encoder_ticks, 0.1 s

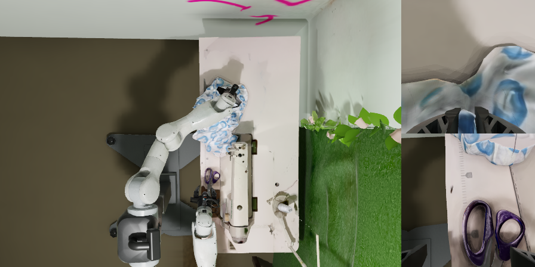R joints 0 -67 -19 -115 88 37 -11, 278 139 124, 4 57 -82, 100 -8 -1, 59. L joints 56 -38 -78 -47 -89 50 46, 431 662 38, 24 36 -90, 81 -58 -1, 11. Camera 262 484 1988, 0 -3 -100, 100 -2 0
2045,1290,1828,736,3053,2470,1926,59,2690,1617,1161,1516,1035,2614,2575,11

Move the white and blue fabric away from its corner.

2045,1290,1828,736,3053,2470,1926,60,2690,1617,1162,1516,1034,2613,2575,0
